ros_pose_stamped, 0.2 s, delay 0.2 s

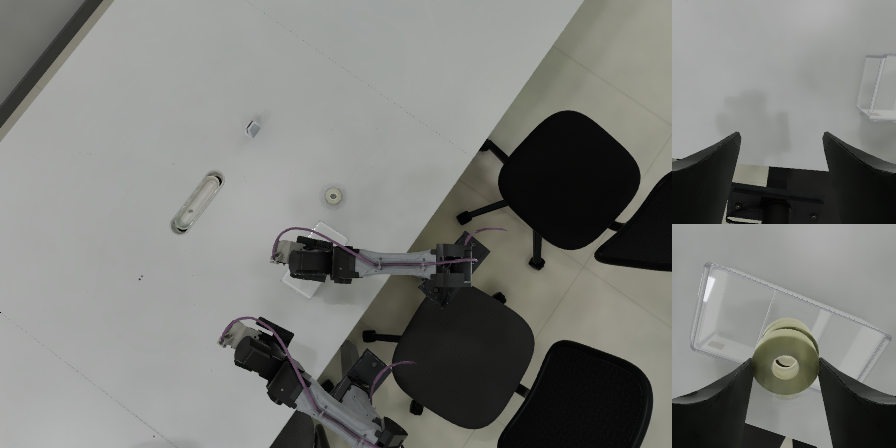R 328 27 118, 42 23 -88, 49 -87 0, 58. L 272 264 188, 48 9 -87, 18 -98 0, 75. Camera 261 7 1466, 6 -7 -100, -76 -65 0
right_pose: {position: {x: 0.3282, y: 0.0270, z: 0.1183}, orientation: {x: -0.936, y: -0.248, z: -0.241, w: 0.061}}
right_gripper: {position: 0.0583}
left_pose: {position: {x: 0.2724, y: 0.2643, z: 0.1880}, orientation: {x: -0.964, y: -0.088, z: -0.249, w: 0.022}}
left_gripper: {position: 0.0754}

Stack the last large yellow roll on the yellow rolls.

right_pose: {position: {x: 0.3281, y: 0.0267, z: 0.1178}, orientation: {x: -0.936, y: -0.251, z: -0.240, w: 0.060}}
right_gripper: {position: 0.0820}
left_pose: {position: {x: 0.2725, y: 0.2643, z: 0.1877}, orientation: {x: -0.964, y: -0.088, z: -0.250, w: 0.022}}
left_gripper: {position: 0.0762}
